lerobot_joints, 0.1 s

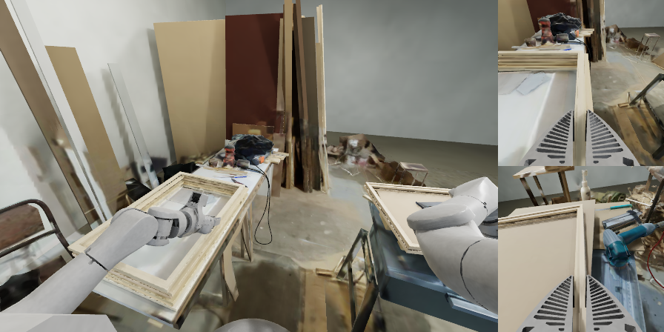R joints -33 -6 70 -64 -9 -31 -44, 208 -822 37, 1 -72 -69, -98 15 -16, 20. L joints 76 36 19 -110 -44 50 11, 393 156 12, 74 -27 -61, -34 -94 -1, 21. Base. Camera -235 25 575, 89 0 -45, 0 -100 1
{"right_j1.pos": -32.9, "right_j2.pos": -5.9, "right_j3.pos": 69.8, "right_j4.pos": -63.8, "right_j5.pos": -8.7, "right_j6.pos": -30.7, "right_j7.pos": -43.5, "right_grip.pos": 17, "left_j1.pos": 76.3, "left_j2.pos": 36.1, "left_j3.pos": 18.9, "left_j4.pos": -110.2, "left_j5.pos": -44.4, "left_j6.pos": 50.2, "left_j7.pos": 11.2, "left_grip.pos": 17, "forward.pos": 0.0, "left.pos": 0.0, "turn_left.pos": 0.0}

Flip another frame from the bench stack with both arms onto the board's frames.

{"right_j1.pos": -32.8, "right_j2.pos": -5.9, "right_j3.pos": 69.8, "right_j4.pos": -64.4, "right_j5.pos": -8.7, "right_j6.pos": -31.8, "right_j7.pos": -43.1, "right_grip.pos": 38, "left_j1.pos": 76.1, "left_j2.pos": 36.1, "left_j3.pos": 18.0, "left_j4.pos": -111.6, "left_j5.pos": -45.7, "left_j6.pos": 52.1, "left_j7.pos": 11.7, "left_grip.pos": 0, "forward.pos": -0.2, "left.pos": 0.0, "turn_left.pos": 0.0}
